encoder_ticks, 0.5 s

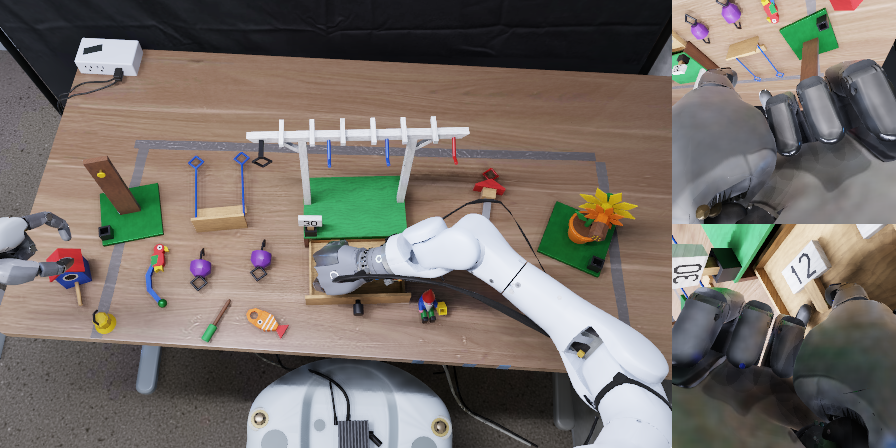R joints -16 -36 -60 -98 -101 54 -5, 450 45 22, 49 4 -87, 8 -100 0, 22, tips -45 -150 234, -42 -179 234, -20 -146 137, 1 -146 132, 19 -154 122. L joints 140 57 -73 -112 -13 -15 -24, 369 470 280, 15 -50 -85, 93 37 -5, 33, tips -35 148 233, -34 190 234, -8 146 136, 12 148 131, 31 153 121. Camera 26 25 1133, 43 2 -90, 5 -100 0
1863,1638,1371,933,897,2657,1986,22,-45,-150,234,-42,-179,234,-20,-146,137,1,-146,132,19,-154,122,3645,2698,1212,775,1902,1882,1775,33,-35,148,233,-34,190,234,-8,146,136,12,148,131,31,153,121

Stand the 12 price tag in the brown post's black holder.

1862,1643,1364,944,886,2649,1975,22,-45,-150,234,-42,-179,234,-20,-146,137,1,-146,132,19,-154,122,3645,2698,1212,775,1902,1882,1775,36,-35,149,233,-34,190,234,-8,146,136,12,148,131,31,153,121
